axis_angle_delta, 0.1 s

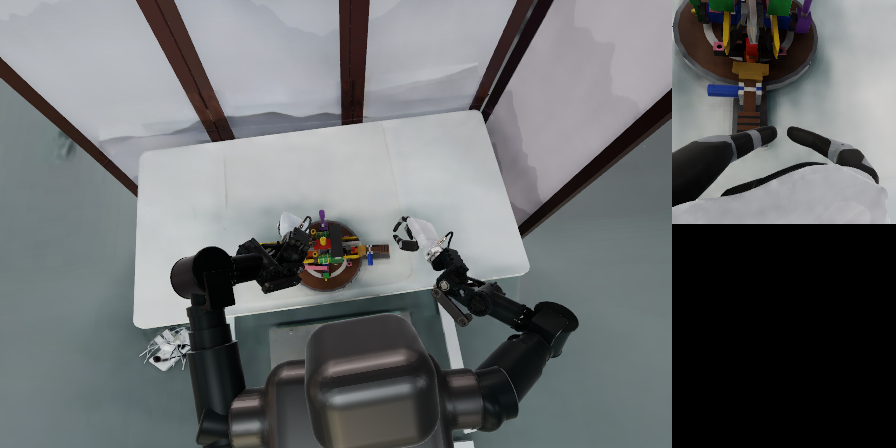R 436 -166 104, 18 71 -68, 98 -9 17, 8, tips -28 136 181, -34 162 188, -34 130 137, -57 133 135, -75 133 133. L 433 129 108, -19 19 -96, 85 -46 -25, 8, tips 45 134 179, 52 160 186, 48 129 136, 70 130 131, 89 132 128. Camera 40 19 1244, 36 -2 -93, -8 -100 -2

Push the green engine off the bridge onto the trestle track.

right position: 0.0 0.0 0.0; rotation: 0.17 -0.97 -0.18 0.1; gripper: 0.7; thumb: 0.0 0.0 0.0; index: 0.0 0.0 0.0
left position: 0.8 -0.3 1.7; rotation: 0.02 -0.43 -0.90 1.2; gripper: 0.7; thumb: 0.0 0.0 0.0; index: 0.0 0.0 0.0; ring: 0.0 0.0 0.0
